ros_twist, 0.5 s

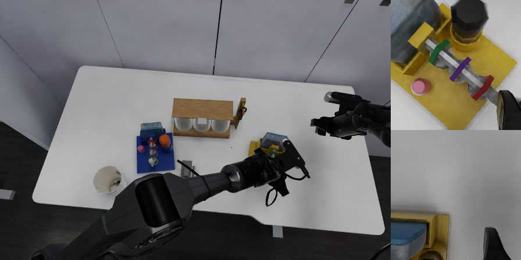R 435 -351 178, 30 -3 -95, -12 -99 -1, 39. L 301 -201 138, 25 -43 -87, -86 -52 0, 13. Camera 83 24 858, 42 4 -91, 9 -100 0

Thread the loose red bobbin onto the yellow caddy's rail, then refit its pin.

right_twist: {linear: {x: 0.000, y: 0.000, z: 0.000}, angular: {x: 0.00, y: 0.00, z: 0.00}}
right_gripper: {position: 0.039}
left_twist: {linear: {x: 0.001, y: 0.003, z: -0.001}, angular: {x: 0.00, y: 0.00, z: 0.00}}
left_gripper: {position: 0.006}
